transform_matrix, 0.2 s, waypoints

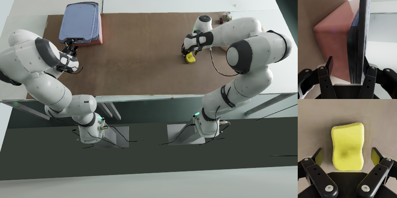R 444 -331 27, 0 1 -100, 26 -97 -1, 87. L 534 515 95, 94 -22 -26, 26 -7 96, 60. Camera -289 23 1041, 36 -2 -93, -4 -100 1
right matrix: 0.966 0.259 0.004 0.444 0.259 -0.966 0.009 -0.331 0.006 -0.008 -1.000 0.027; gripper: 0.087
left matrix: 0.229 0.255 0.939 0.534 0.974 -0.067 -0.219 0.515 0.007 0.965 -0.264 0.095; gripper: 0.060

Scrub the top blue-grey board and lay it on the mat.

left matrix: 0.223 0.260 0.939 0.531 0.975 -0.063 -0.214 0.515 0.003 0.963 -0.268 0.092
